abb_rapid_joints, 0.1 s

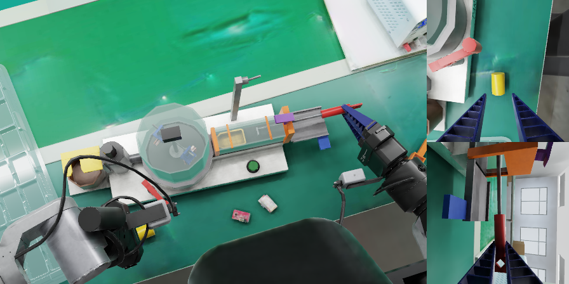R joints 21 -31 0 -90 -155 33 51, 350 -322 93, 91 37 -20, 20 3 98, 16. L joints -42 67 -63 -129 58 65 103, 239 149 68, 2 -27 -96, -100 -8 0, 42. Camera 138 21 1119, 22 -7 -97, -29 -96 0
T_ROB_R: MoveAbsJ [21.4,-31.2,0.3,-89.7,-155.2,32.7,50.9], vmax, fine, tool0;
T_ROB_R: g_MoveTo 16.5;
T_ROB_L: MoveAbsJ [-42.3,66.8,-62.9,-129.0,58.2,65.3,102.6], vmax, fine, tool0;
T_ROB_L: g_MoveTo 42.0;

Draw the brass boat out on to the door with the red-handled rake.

T_ROB_R: MoveAbsJ [21.6,-31.0,0.5,-90.3,-155.0,32.4,50.8], vmax, fine, tool0;
T_ROB_R: g_MoveTo 0.0;
T_ROB_L: MoveAbsJ [-30.8,79.0,-60.6,-124.1,73.6,37.8,125.8], vmax, fine, tool0;
